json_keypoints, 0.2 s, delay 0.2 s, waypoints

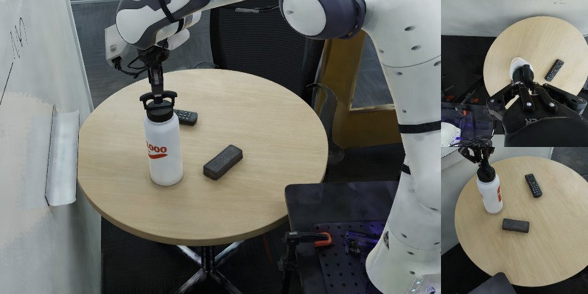R 433 500 272, 1 1 -100, 99 13 1, 18. Camera -588 398 1010, 74 -4 -67, -6 -100 -1
{"arm": {"points": [432.2, 499.1, 392.3, 414.6, 497.9, 272.1, 451.9, 502.6, 272.5]}}

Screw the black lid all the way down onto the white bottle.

{"arm": {"points": [428.9, 496.0, 389.4, 418.4, 494.0, 269.5, 438.6, 496.5, 269.4]}}
